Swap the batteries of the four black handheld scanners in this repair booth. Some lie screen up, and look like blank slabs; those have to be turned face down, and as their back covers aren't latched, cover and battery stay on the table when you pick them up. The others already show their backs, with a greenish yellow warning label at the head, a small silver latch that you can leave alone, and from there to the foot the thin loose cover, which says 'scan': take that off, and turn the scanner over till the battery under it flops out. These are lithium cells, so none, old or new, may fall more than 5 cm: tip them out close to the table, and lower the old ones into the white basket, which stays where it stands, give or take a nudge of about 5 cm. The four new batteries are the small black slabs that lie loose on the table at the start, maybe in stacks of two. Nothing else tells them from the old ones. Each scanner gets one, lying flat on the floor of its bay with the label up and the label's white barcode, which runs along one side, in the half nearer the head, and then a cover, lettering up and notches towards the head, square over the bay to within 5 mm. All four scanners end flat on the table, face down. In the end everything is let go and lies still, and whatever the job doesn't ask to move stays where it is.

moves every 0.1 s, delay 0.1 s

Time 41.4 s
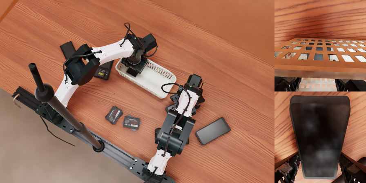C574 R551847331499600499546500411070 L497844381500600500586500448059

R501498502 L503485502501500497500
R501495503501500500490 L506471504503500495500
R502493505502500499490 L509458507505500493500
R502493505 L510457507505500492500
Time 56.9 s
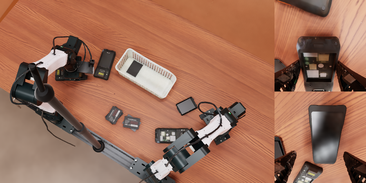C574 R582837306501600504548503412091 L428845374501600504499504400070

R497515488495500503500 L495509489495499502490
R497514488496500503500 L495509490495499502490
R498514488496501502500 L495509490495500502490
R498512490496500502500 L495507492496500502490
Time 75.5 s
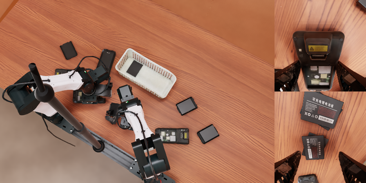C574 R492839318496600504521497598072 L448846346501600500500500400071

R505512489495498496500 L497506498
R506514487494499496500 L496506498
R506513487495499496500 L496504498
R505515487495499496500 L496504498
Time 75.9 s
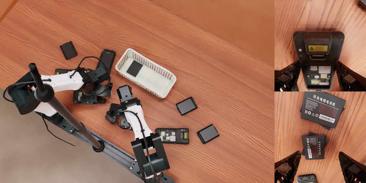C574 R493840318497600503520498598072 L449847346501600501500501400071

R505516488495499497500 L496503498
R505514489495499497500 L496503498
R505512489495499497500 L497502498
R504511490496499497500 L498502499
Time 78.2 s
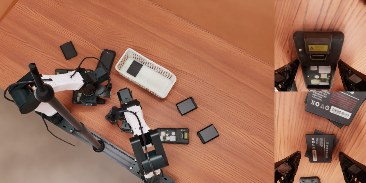C574 R494845314500600498518502598072 L448848346499600500500500400082

R499505501501498500500
R499506502
R500504501
R500502501
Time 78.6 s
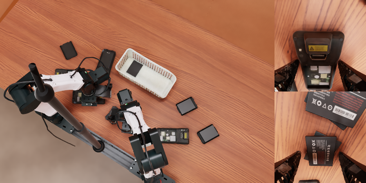C574 R494847314500600498517502599072 L448848346499600500500500400082

R500501503
R499500503
R499500503
R499500503
R500500502
hold
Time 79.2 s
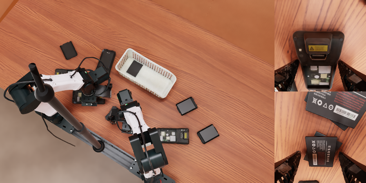C574 R494847314500600498517502599072 L448848346499600500500500400082

hold
hold
R500500500500500500473
R500500500500500500473
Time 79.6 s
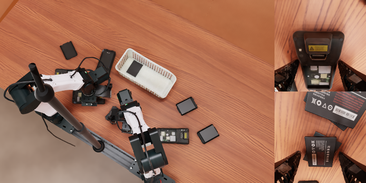C574 R494847314500600499516501599065 L448848346499600500500500400082

R500500500500500500487
R500500500500500500494
R500500500500500500494
R500500500500500500494
R500483507504499501504 L507483504502500497500
R499465513507499503500 L513467508504499494500
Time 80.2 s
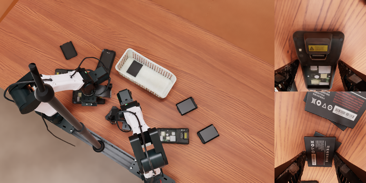C574 R494847314500600499516501599051 L447848345499600499500499400082

R510461507506497502500 L523461504505493492490
R520462504507495502500 L533462500505486492490
R519473502505495501500 L525475496502486495495
R525481497503494501500 L524484493500480497500
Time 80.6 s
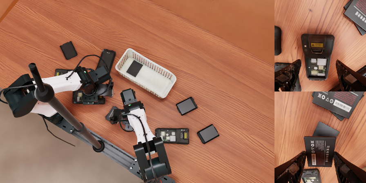C574 R498839313500600500513500599051 L451839344502600502504502400073

R532486491502493500500 L526490488499476498500
R526489492502494500500 L522492492499480498500
R526492491502493500500 L522494491499477498500
R532494490501493500500 L525494489499475498500
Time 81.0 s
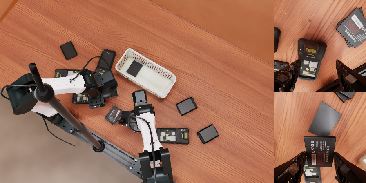C574 R507836310500600501509499600051 L456837340502600501521501402073

R540495486501494500500 L530494485499472498500
R541495486501493500500 L530494485499469498500
R540496486501493500500 L529494485499468497500
R539497487501493500500 L529494486499468497500
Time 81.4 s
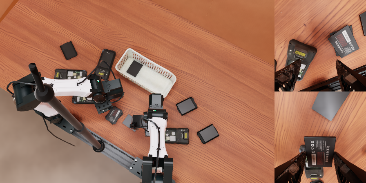C574 R520836306501600501507499600051 L462837335501600501543500410073

R533502487500493500500 L529496486499468497500
R528506487498494501500 L530498487499468497500
R522506489499495501500 L528500488499471497500
R519505493500496500500 L526500489499473497500
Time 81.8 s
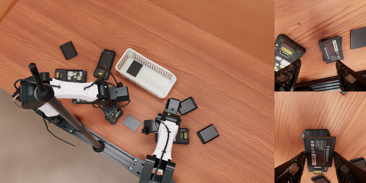C574 R531838302501600499504501600051 L468837329500600500567500426073

R514504494500496500500 L523500491499477497500
R512504495 L521500493499481497500
R507506497 L519500495499485497500
R504507498 L517501495499488497500
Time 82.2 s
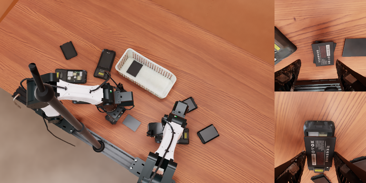C574 R535839300501600499501501600051 L472839327500600500581500441073

R502506498 L512502496499492498500
R502504498 L508503497499496499500
R502503499 L505504498
R501503499 L502506498499499500500
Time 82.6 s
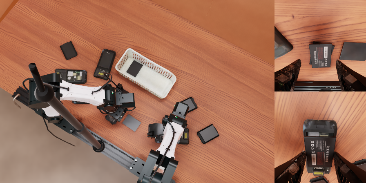C574 R536841300500600499499501600051 L474840326501600500585499447073

R501502499 L498508498499499502500
R501501499 L496508498
R502503500 L497509498
R502505500 L499509498
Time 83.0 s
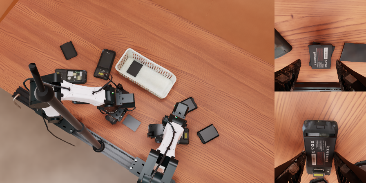C574 R536842300500600499499501600051 L473841326501600500585500448073

R501503499 L500507498
R501501498 L499505498
L500504498
L500504498
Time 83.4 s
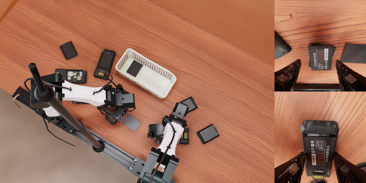C574 R536844300500600499499501600051 L473842326500600500585500448073

L500504498
L500503498
L500502498
hold
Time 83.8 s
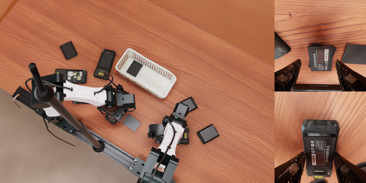C574 R536844299500600498500502600051 L473843326499600500586500448073

hold
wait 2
R499501500500501500500 L500499496500498499500
R498502500499502500500 L501497492500495499500
R498502500 L501497493500495499500
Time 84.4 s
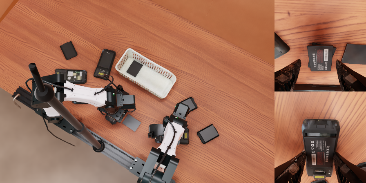C574 R536844299500600498501502600051 L473844325499600500586501449073

L501500497500496499500
L500503500
L500505500
L499506500
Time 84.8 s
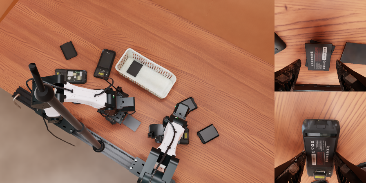C574 R536844299500600498501502600051 L473844324500600500588500452073

L499507500
L499507500
L499504500
hold
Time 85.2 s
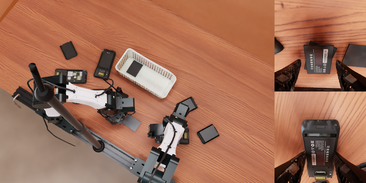C574 R536844299500600498503502600051 L473847323500600500588500452073

hold
hold
hold
R500500500500500500514
R500500501500500500510
